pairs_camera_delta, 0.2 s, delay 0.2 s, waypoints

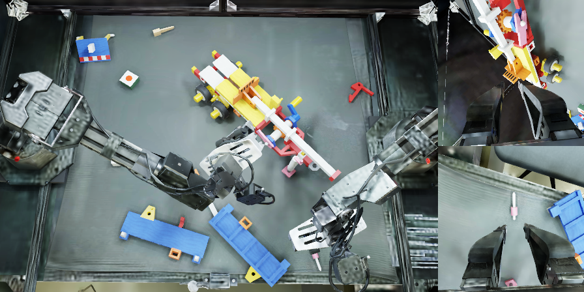R 221 219 905, 7 56 83, -96 27 -11, 25. L 57 -40 903, 39 -57 72, -68 35 65, 20. Camera 993, 0 -35 -93

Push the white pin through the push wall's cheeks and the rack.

R: position x=+2 y=+4 z=+11 rotation rx=-1.0 ry=+0.5 rz=+0.7 grip=-1 | L: position x=+1 y=+4 z=-5 rotation rx=+0.1 ry=+1.0 rz=+0.0 grip=-1
